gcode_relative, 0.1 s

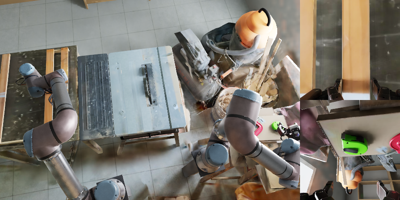R 42 -773 198, 75 -32 -58, 38 92 -2, 80. L 741 560 44, -4 1 -100, 18 98 0, 58. Camera -69 95 1512, 35 -11 -93, -30 -95 0

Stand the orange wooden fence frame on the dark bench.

T1 G91 G1 X0.0 Y0.0 Z0.0 A0.0 B0.0 C0.0 S79.7
T2 G91 G1 X0.3 Y0.0 Z3.6 A0.0 B0.0 C0.0 S72.3
